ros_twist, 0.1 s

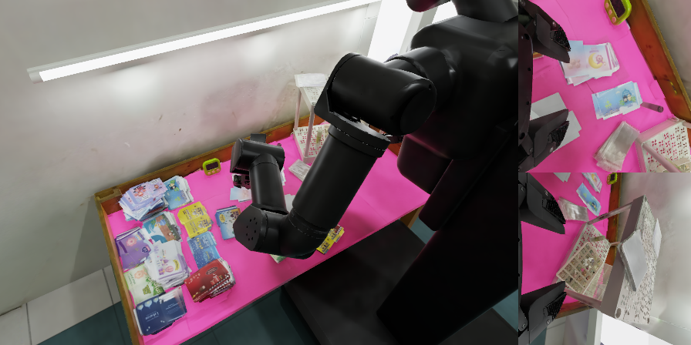R 263 -217 206, 80 14 -58, 16 -99 -2, 82. L 368 223 59, 34 -29 -89, -60 -80 3, 82. Camera -261 588 919, 59 -34 -73, -50 -86 0

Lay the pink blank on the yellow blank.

right_twist: {linear: {x: 0.000, y: 0.000, z: 0.000}, angular: {x: 0.00, y: 0.00, z: 0.00}}
right_gripper: {position: 0.082}
left_twist: {linear: {x: 0.104, y: 0.061, z: -0.004}, angular: {x: 0.00, y: -0.04, z: 0.28}}
left_gripper: {position: 0.082}
